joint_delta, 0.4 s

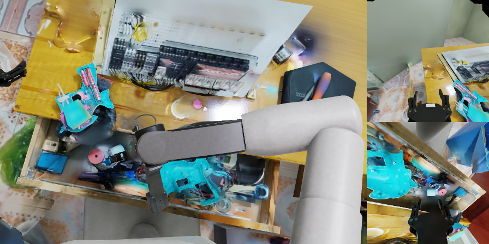R joints 75 24 -111 -110 -35 -10 57, 268 40 106, 9 25 -96, -31 93 21, 54. L joints 8 20 -20 -117 1 53 -42, 469 317 239, 79 -24 -57, -30 -95 -1, 70. Camera 153 0 966, 23 -12 -97, -3 -99 12

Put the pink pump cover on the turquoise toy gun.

R575598533369559490546501
